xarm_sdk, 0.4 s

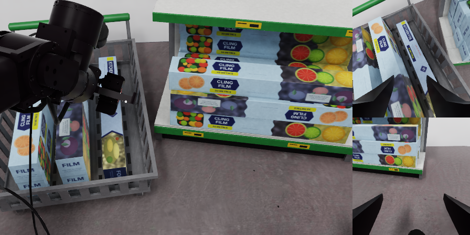R 240 -314 111, 97 -4 -26, -4 -100 -1, 92. L 473 120 178, 70 -6 -72, -29 -94 -20, 49. Camera -48 18 617, 71 -6 -70, -8 -100 0
right.set_servo_cartesian([240.2, -313.8, 110.8, -177.8, -74.9, -4.3])
right.set_gripper_position(850)
left.set_servo_cartesian([473.2, 120.1, 178.1, -164.1, -41.9, -27.7])
left.set_gripper_position(455)

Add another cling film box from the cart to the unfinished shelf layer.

right.set_servo_cartesian([240.2, -313.8, 111.1, -177.8, -75.0, -4.4])
left.set_servo_cartesian([475.6, 141.4, 178.5, -171.6, -38.2, -12.6])
left.set_gripper_position(464)
